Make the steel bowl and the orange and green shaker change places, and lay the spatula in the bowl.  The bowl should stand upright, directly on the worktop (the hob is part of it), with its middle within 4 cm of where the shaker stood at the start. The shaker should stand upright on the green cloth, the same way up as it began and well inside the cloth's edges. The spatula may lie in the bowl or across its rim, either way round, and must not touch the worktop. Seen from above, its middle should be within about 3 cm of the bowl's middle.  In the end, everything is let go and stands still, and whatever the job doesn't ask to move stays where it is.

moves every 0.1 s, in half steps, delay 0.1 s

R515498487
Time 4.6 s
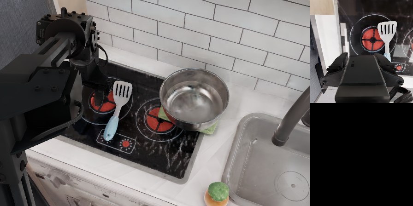C557 R470641346490599497406492533052

R530490476
R558488453500502498500
R581480441
R592478431504506496500
R596480430504506494500
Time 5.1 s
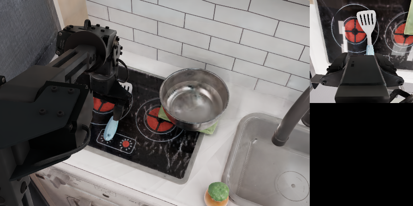C557 R480640336490599495406492533052

R596478428503506492500
R596478428505508492500
R595480426504506494500
R597482424503508492500
R597482424503508492500
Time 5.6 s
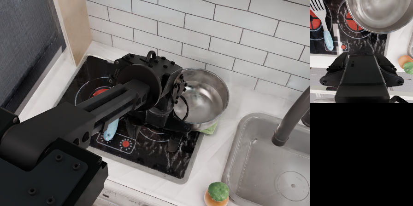C557 R503636320495600498406496534052

R593484423502508494500
R582492427500508496500
R572500434500506498500
R550510458
R530518474
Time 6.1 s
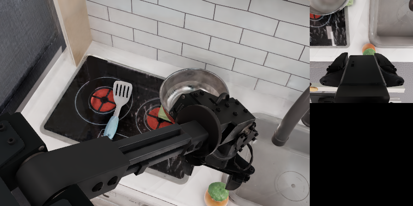C557 R522635304499600500407499537052

R515514489
R506502495
R504496498
R504496500
R502496500
R502496500
hold
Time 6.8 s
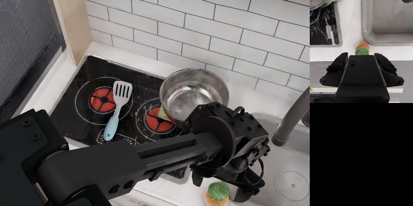C557 R525637302499600499407499538052

hold
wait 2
R500514504
R496530506
R494536501
R490538499
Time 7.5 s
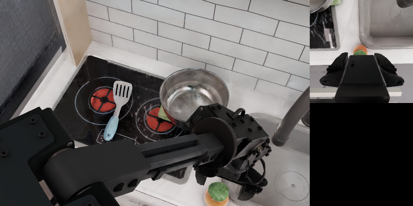C557 R526639303502600501407501538052

R490532497
R490526497
R492516497498500502468
R492510497498500504468
R492504497498500504481
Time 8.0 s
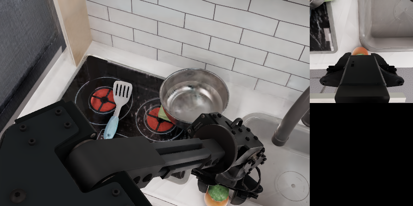C557 R526644302501600501408501538035

R492504497498500502490
R492506499498500502490
R492504499498500504490
R494504498
R496504498
R496504500
R496504498
R496504498
R496502500
R496486500
R496472500
R475466514
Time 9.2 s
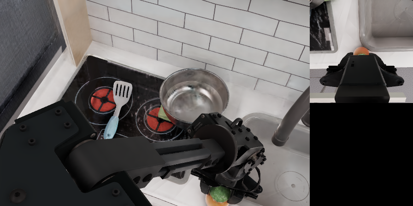C557 R525644302500600500407500538031

R461464533
R436468551504498494490
R419476557504496496490
R409482561502494496490
R410486563502494496490
